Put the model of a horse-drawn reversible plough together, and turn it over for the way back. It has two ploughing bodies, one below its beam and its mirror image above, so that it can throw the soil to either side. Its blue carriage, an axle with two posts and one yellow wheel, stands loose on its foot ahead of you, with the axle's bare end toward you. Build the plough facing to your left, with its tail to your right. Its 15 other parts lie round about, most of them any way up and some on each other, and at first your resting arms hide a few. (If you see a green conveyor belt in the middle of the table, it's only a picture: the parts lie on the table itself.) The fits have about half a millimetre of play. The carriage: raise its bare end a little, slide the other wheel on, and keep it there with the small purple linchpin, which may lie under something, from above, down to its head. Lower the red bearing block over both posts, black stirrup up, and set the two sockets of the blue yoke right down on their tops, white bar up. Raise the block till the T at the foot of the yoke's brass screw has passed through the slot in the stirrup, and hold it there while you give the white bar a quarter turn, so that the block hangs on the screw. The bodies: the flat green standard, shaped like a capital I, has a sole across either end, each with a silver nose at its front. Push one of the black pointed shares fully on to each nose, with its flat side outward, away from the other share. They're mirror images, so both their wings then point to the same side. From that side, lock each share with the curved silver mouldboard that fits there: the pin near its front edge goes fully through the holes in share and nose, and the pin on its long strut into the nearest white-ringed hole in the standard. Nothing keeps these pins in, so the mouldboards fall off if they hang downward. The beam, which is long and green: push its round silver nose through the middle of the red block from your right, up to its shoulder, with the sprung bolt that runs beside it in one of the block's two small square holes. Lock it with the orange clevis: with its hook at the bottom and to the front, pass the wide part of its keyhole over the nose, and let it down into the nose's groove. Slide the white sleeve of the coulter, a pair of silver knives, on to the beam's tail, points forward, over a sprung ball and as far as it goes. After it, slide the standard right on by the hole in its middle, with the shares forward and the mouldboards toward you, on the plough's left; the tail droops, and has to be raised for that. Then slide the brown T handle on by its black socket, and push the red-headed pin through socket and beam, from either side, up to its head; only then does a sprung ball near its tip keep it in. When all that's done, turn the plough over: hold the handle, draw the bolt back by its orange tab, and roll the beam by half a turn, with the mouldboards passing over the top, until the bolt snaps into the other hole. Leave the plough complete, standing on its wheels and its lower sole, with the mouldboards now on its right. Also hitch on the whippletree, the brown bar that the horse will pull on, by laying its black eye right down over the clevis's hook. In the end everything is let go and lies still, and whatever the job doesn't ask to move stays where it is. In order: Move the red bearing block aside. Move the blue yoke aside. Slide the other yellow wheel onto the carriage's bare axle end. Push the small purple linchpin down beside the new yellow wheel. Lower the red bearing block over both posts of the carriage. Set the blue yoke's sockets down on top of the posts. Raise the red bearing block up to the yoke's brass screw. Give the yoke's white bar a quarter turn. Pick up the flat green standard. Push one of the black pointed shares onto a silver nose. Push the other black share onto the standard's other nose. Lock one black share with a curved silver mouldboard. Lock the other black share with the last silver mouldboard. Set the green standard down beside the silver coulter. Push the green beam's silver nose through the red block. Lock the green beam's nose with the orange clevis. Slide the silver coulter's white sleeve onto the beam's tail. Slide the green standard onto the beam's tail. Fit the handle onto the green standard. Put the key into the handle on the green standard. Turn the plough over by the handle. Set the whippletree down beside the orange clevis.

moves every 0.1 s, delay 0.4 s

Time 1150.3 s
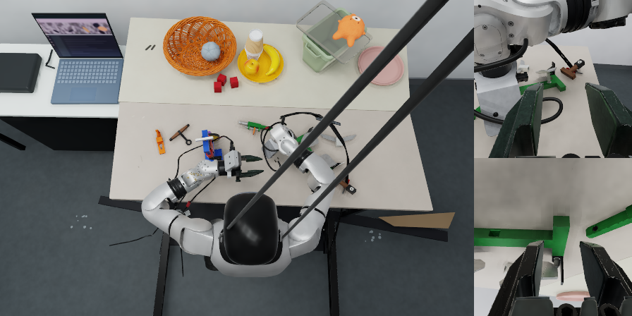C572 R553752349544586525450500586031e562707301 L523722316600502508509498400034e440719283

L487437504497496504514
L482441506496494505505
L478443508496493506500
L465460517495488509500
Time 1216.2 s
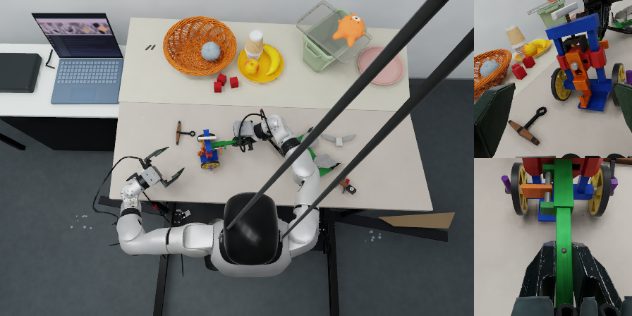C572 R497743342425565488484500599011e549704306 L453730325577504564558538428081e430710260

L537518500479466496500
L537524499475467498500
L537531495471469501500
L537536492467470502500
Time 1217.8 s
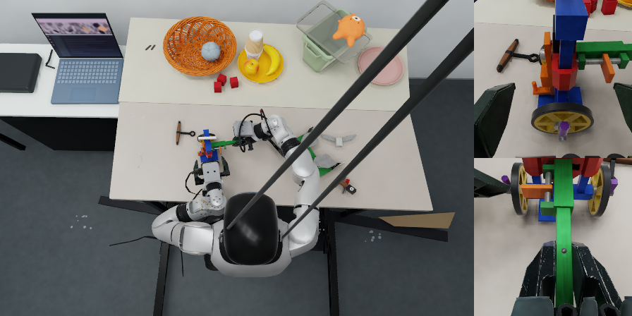C572 R497743342425565488484500599011e549704306 L478738327483534593598505517081e446734270

L500502505501500501460
L499503507501500501471
L499503508501500501490
L498503509e505506496
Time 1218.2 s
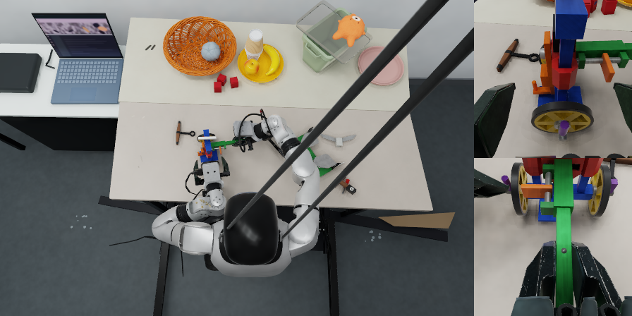C572 R497743342425565488484500599011e549704306 L478738327483534593598505517074e446734270

L498502510e506507495
L496501507
L496500508
L497502508
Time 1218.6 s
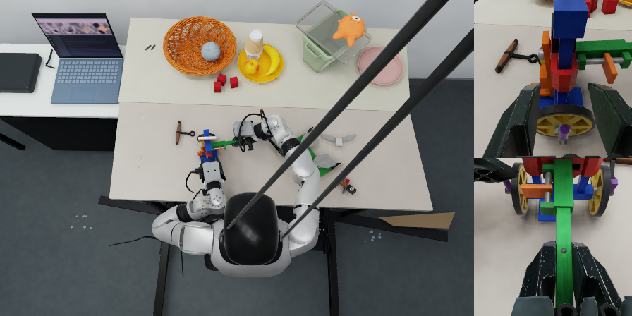C572 R497743342425565488484500599011e549704306 L478739329483533593599506516039e446734270

L497503509
L497502509e505504499
L498500507e506505497
L497499504500499500461
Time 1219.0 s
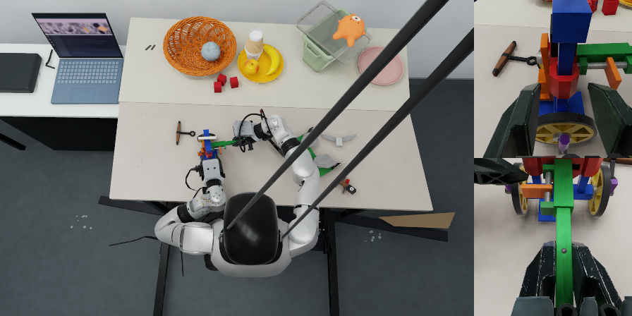C572 R497743342425565488484500599011e549704306 L478739331483533593598506516039e447736269

L497499503500499501461
L498500501500500500476
L499500501500500500479
L499500501500500500479
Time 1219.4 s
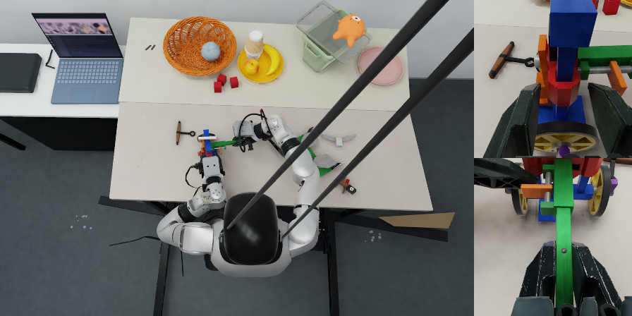C572 R497743342425565488484500599011e549704306 L478740333483533593599505516039e449737269

L500500501500500500479
hold
hold
hold
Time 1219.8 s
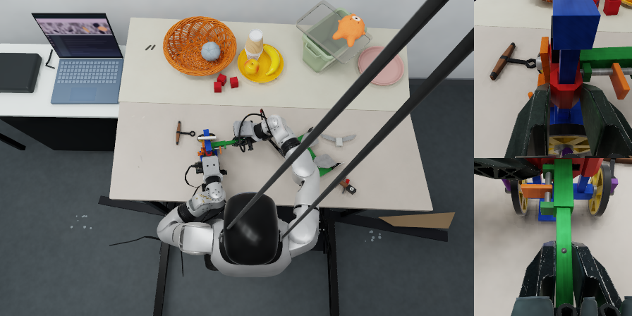C572 R497743342425566488484500599011e549704306 L477740333483533593599506516022e449737269

hold
R500499500500500500517
R500499500500500500517
R500500500500500500514
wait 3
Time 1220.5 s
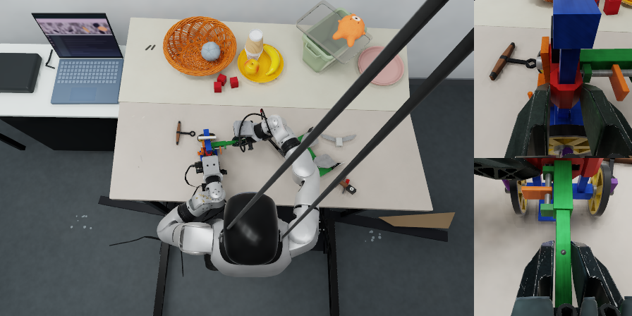C572 R497743342425566488484500599013e549704306 L477740334483533593599506516022e449737269

hold
R501499500
R503497500
R509492501
R515487502
R518484503
R517484502
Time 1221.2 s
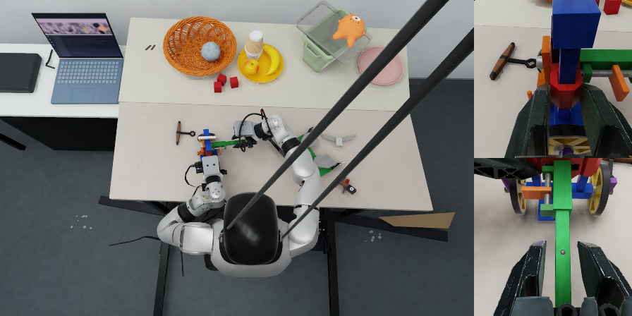C572 R497743342425566488484500599027e550704306 L477740334483533593599506516022e449737269

R511489501
R505494500
R501498500
R501498501
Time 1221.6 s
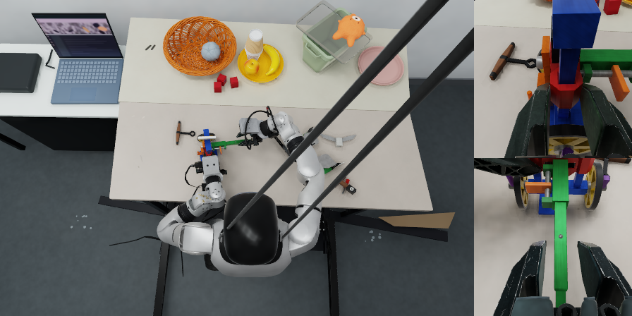C572 R502739343426566489485499599027e552702306 L477740334483533593599506516022e449737269

R501498501
hold
hold
hold
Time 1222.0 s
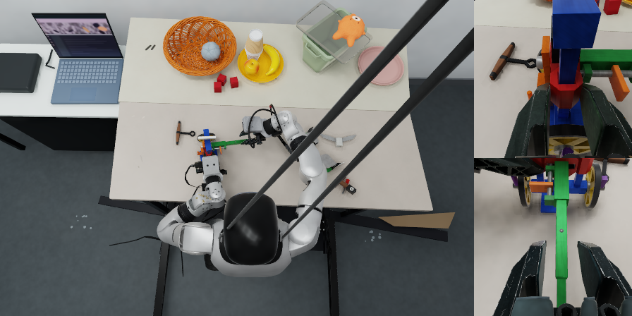C572 R504738343426566488484500599027e554700306 L477740334483533593599506516022e449737269

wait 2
R522496500499512499540
R543492500498524499540
R556491497496531498540
R549494491494529499522
R550492493495530499510
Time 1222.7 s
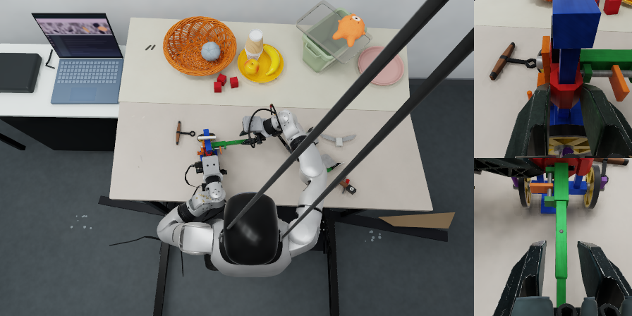C572 R505737343425566490486500599033e556699304 L477740334483533593599506516022e449737269

R554491495496532498500
R554491496496532498500
R555492497496532498500
R557493498496532499500
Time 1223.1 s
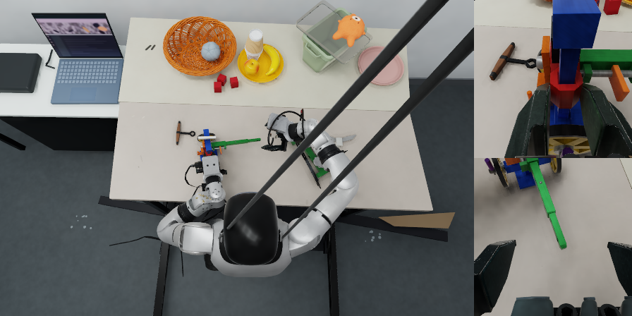C572 R526733345428568516523502597080e574693294 L477740334483533593599506516022e449737269

R559493498496533498500
R560493498497534498500
R561493498496534498500
R561498499497533498500
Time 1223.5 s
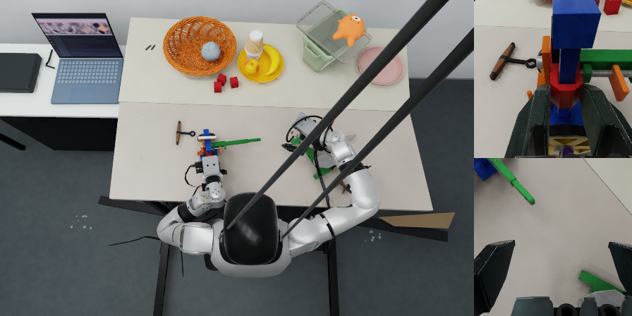C572 R544729344440571537555503584081e583687283 L477740334483533593599506516022e449737269

R563505499497534498500
R558523498497531497500
R552540497496527498500
R541552498497521498500
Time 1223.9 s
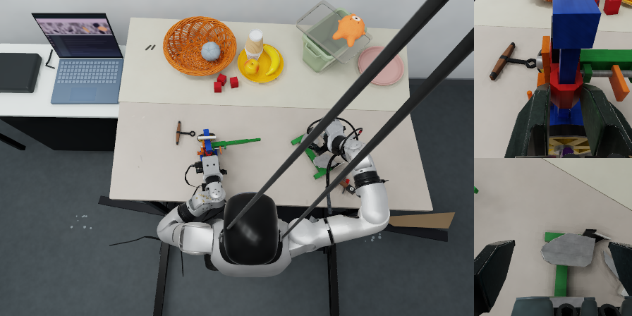C572 R568725344464574557586503551081e586684273 L477740334483533593599506516022e449737269

R534555500499517498500
R531557500500515498500e503529510
R531556500500515497500e502535510
R521530504503510498500
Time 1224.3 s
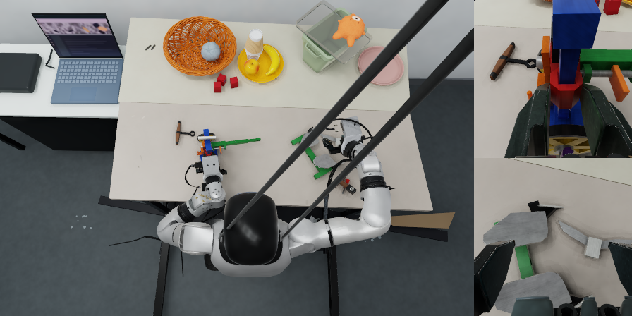C572 R586733344486577563598503518081e587685271 L477740334483533593599506516022e449737269

R513503508505505497500
R510496502502502497500
R507501498
R506502497
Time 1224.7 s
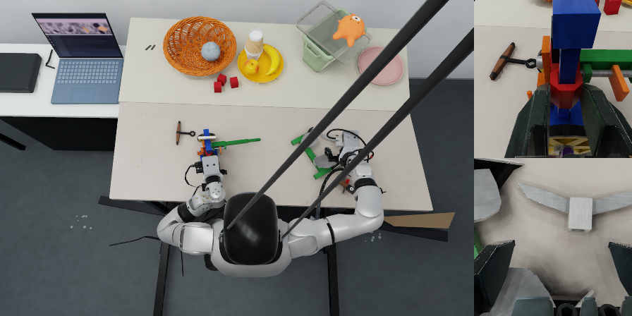C572 R593754341496580560600504502081e588694275 L477740334483533593599506516022e449737269

R505502497
R503502497
R503502498
R502501499
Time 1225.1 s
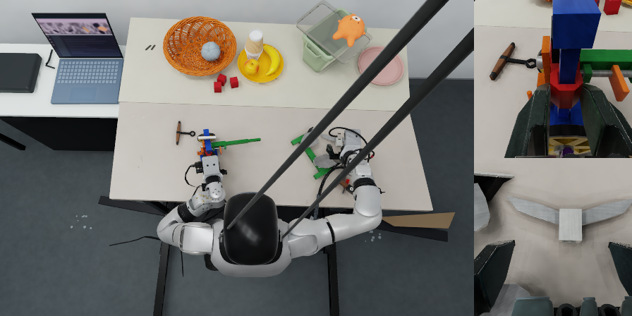C572 R596754344499577564600503498081e587696276 L477740334483533593599506516022e449737269

hold
hold
hold
R503502501500501500460
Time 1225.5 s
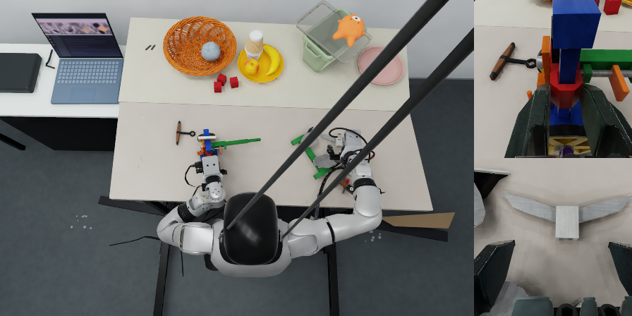C572 R596755344500577563600502498081e588696275 L477740334483533593599506516022e449737269

R505503502501501499460
R504504502501501499470
R501505503500500500489
R500506505
R499508505
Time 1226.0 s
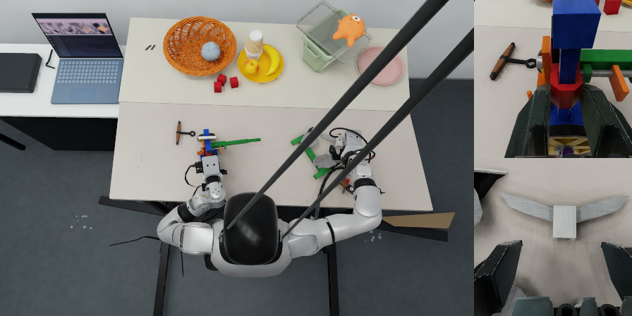C572 R598755344501577563600501497059e587696276 L477740334483533593599506516022e449737269

R499507505
R499505503
R499504504
R499505505
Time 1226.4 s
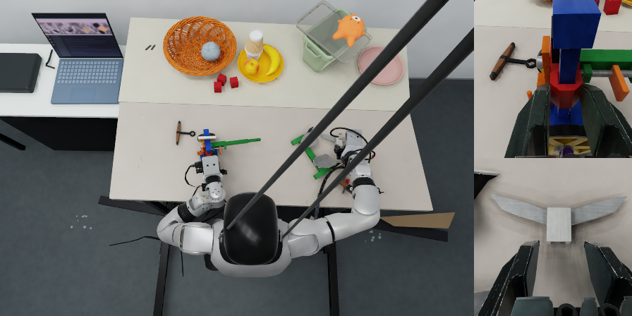C572 R598757345502577564600501496039e587698277 L477740334483533593599506516022e449737269

R499507506
R500507506
R500504504
R499501502500500500461e499506500
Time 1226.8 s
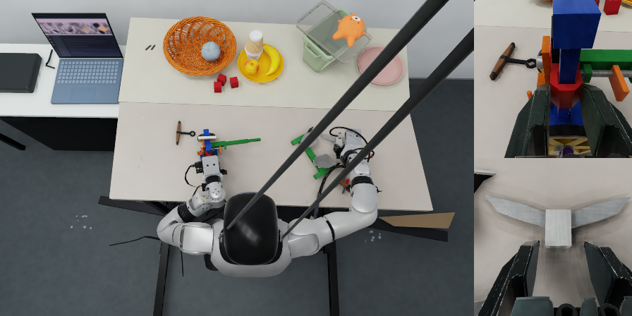C572 R599758346502577564600501496039e586700278 L477740334483533593599506516022e449737269

R499500501500499500461e500504498
R497499502500499500476
R497499502500499500479
R497500501500500500479
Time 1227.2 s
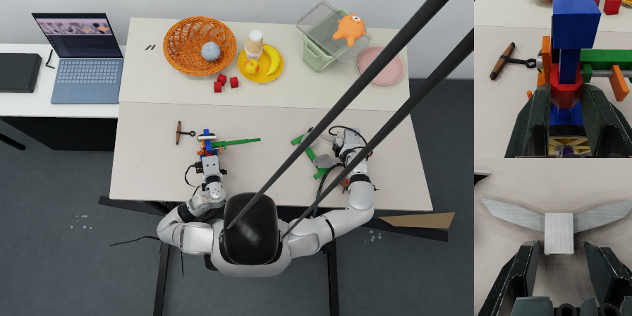C572 R599760348502577564600501496032e585702280 L477740334483533593599506516022e449737269

R497500501500500500479
hold
hold
hold
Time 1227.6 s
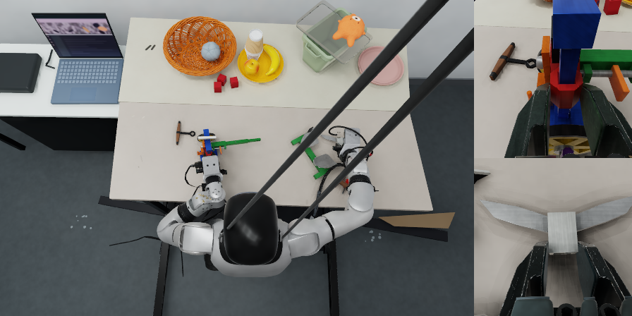C572 R599760348502577564600500496022e585703280 L477740334483533593599506516022e449737269

hold
R498484500501499500490 L498500500500504498490
R496469500502498498490 L496500500500508496490
R481454498510489490490 L494499500500510494490
R466450496517482482490 L495499500500511493490
R453447496522475477490 L496499501499512492490
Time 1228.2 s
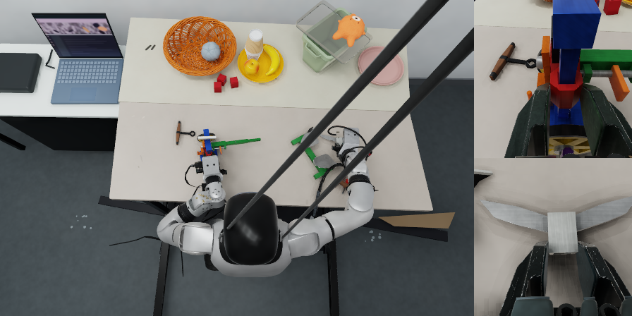C572 R598760348502577563600500497022e586702279 L477740334483533593599506515022e448736268

R445447498524473476490 L496499501499512492490
R446446498525473475490 L497499501500507495490
R447447496525473475490 L497499501500502497490
R447457495524473475490 L498500501
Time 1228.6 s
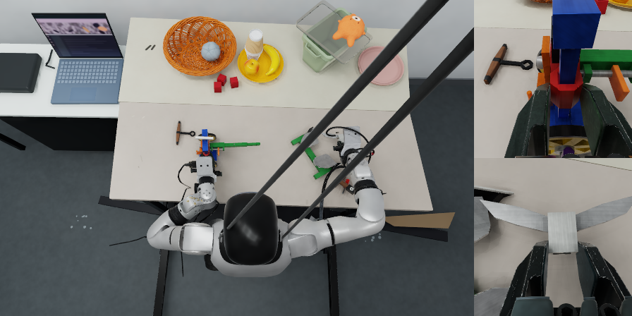C572 R594745346506569572598484507022e588693272 L475740333496533594600501503022e442732264

R449468493523473474490 L497500501
R449486492523473474490 L497501501
R451498491523474473490 L497501501
R451515491523474474490 L498501501
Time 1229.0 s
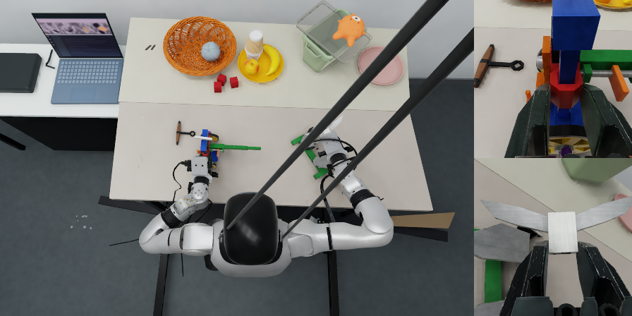C572 R577727345497545589583451527022e588685265 L475740333507534594600496494022e438728260

R451524490523474473490 L498501500
R453531489523474472490
R456532489524476471490
R455534489523476472490
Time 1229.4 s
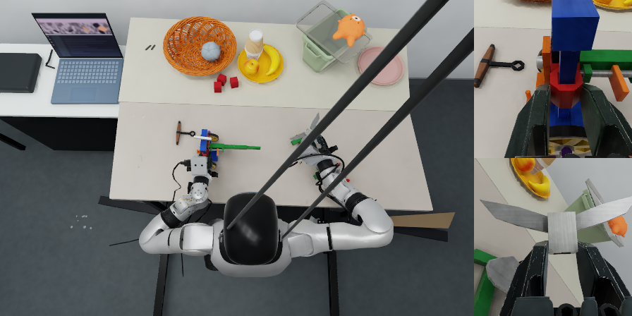C572 R561721343479521596554421529022e588686265 L475740333507534594600495495022e438728260

R454533489521477474490e492540514 Le497495503
R462523492514485482490e492531510 Le497495503
R468511496508492490490
R482502499503497496490
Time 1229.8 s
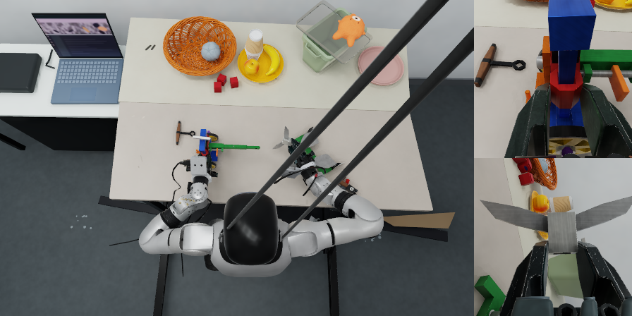C572 R544730340455505589519403515022e588699272 L475740333506534594600495495022e438728260

R489500498
R495500497
R496500497
R495500497
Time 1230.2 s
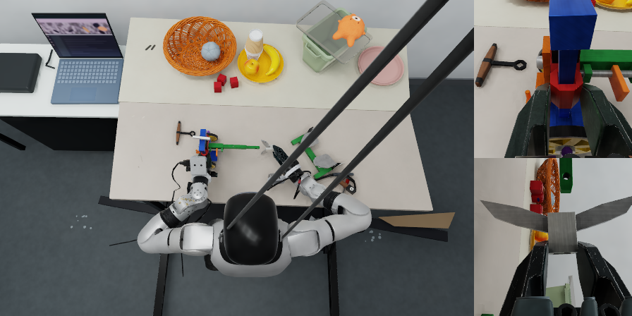C572 R531738338441502581498400501022e586709276 L474740333506534594600495496022e437727261

R496500498
R498500498
hold
hold
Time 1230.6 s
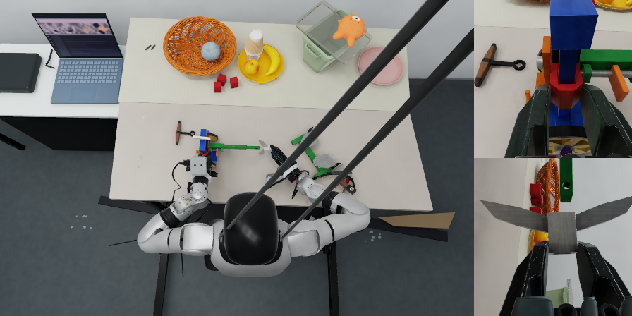C572 R530738338441502581497400500022e586710276 L475740333506534594600495495022e437727261

hold
hold
R498499501500501502490
R495498502500501503490
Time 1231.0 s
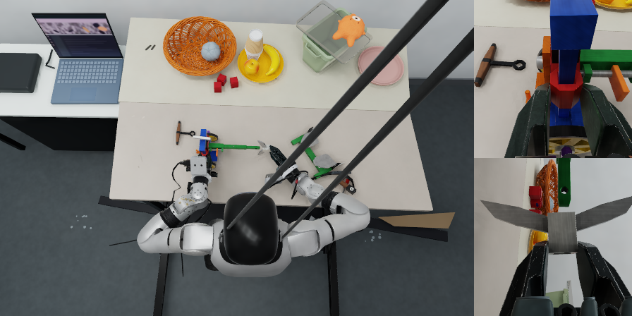C572 R529737338440501580498400500022e585710276 L475740333506534594600495495022e437727261

R492498502500501504490
R495498502500500503490
R498498502
R500498502
R500498502
R500498502
R500498502
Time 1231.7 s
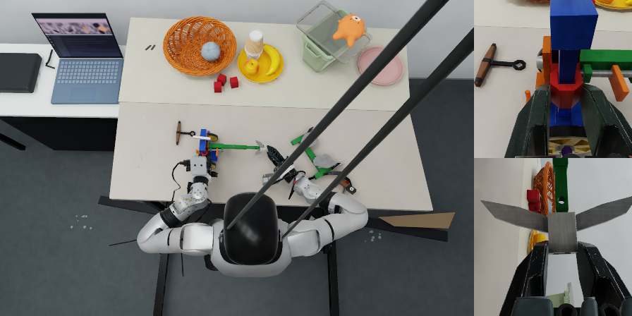C572 R527737338440500580501400500022e585712277 L475740333506534594600495495022e437727261

R500498501
hold
hold
hold
hold
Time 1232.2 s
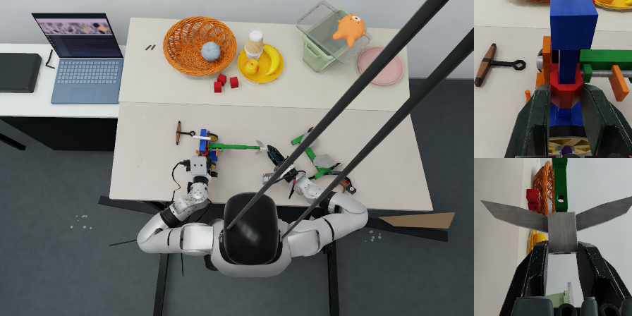C572 R527737338440500580501400500022e585711277 L475740333506534594600495495022e437727261

R499500500
R498500500
R498500500
R497500500
R497500500
R496500501
R497500500
R497500500
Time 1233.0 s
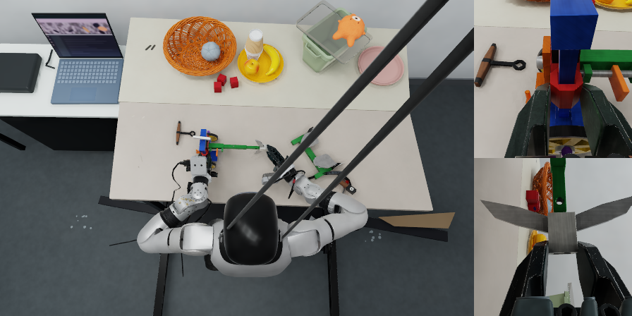C572 R527737338440499580502400501022e585712277 L475740333506534594600495495022e437727261

R498500500
hold
hold
hold
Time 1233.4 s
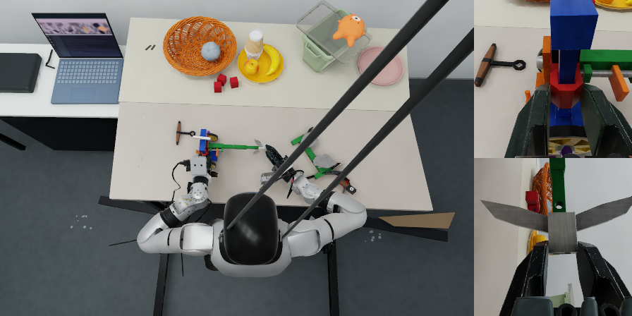C572 R526737338440499580502400501022e584712277 L475740333506534594600495495022e437727261

R496501500
R493501500
R493501500
R493501499
R492501499
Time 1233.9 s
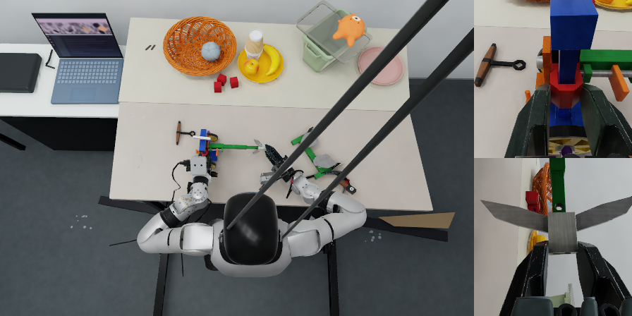C572 R525737338441499580502400501022e584713278 L475740333506534594600495495022e437727261

R492501499
R492501500
R492501500
R492501500
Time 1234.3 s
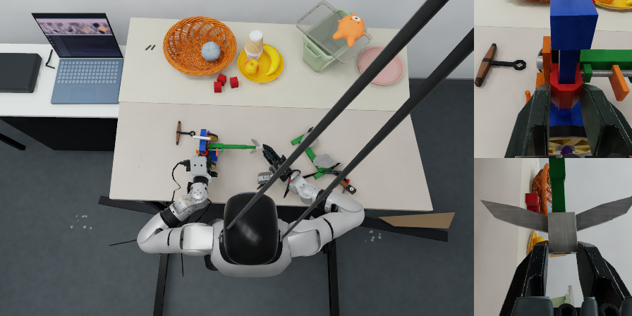C572 R523737339441499580502400501022e583714279 L475740333506534594600495495022e437727261

R493501499
R492501499
R492501499
R492501500
